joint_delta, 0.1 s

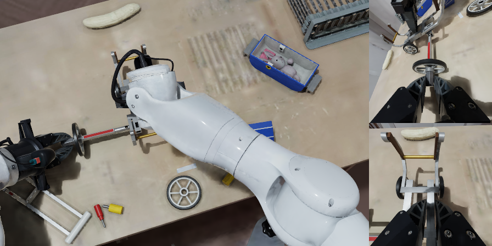R joints -30 -89 25 -44 100 40 -53, 610 -11 57, 44 0 -90, 0 -100 0, 14. L joints 58 -63 -75 -56 24 -24 -66, 556 195 46, 36 -64 -68, -88 0 -47, 15. Camera 175 26 1003, 35 -9 -93, -26 -97 0

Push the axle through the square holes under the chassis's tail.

R500500500500500500500486 L504497501493502507502485
